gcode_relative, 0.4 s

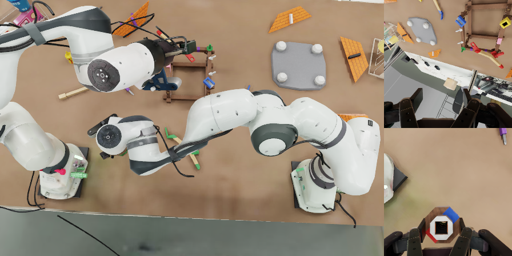R 50 287 99, 19 17 -97, 67 -75 0, 57. L 274 41 491, 69 -41 -59, 17 89 -42, 72. Camera -262 -6 1205, 35 0 -94, 5 -100 2

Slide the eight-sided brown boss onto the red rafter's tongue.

T1 G91 G1 X3.8 Y-6.8 Z12.5 A-0.4 B0.3 C0.0 S17.1
T2 G91 G1 X-0.2 Y0.1 Z-0.4 A0.2 B0.2 C0.0 S71.7
